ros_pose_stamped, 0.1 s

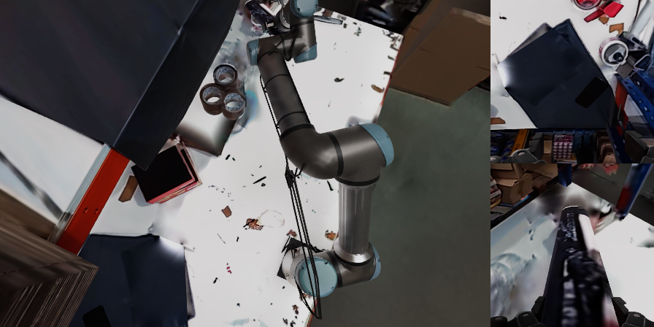R 450 -996 204, 33 -39 -86, -77 -64 0, 75. L 379 235 428, 47 0 -88, 1 100 1, 87. Camera 259 -230 1079, 9 -22 -97, -92 -39 0
right_pose: {position: {x: 0.4497, y: -0.9962, z: 0.2043}, orientation: {x: 0.873, y: -0.409, z: 0.241, w: 0.112}}
right_gripper: {position: 0.0752}
left_pose: {position: {x: 0.3795, y: 0.2353, z: 0.4277}, orientation: {x: 0.006, y: 0.970, z: 0.001, w: 0.245}}
left_gripper: {position: 0.0872}

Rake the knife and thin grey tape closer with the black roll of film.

right_pose: {position: {x: 0.4322, y: -0.9773, z: 0.2124}, orientation: {x: 0.879, y: -0.411, z: 0.219, w: 0.102}}
right_gripper: {position: 0.0349}
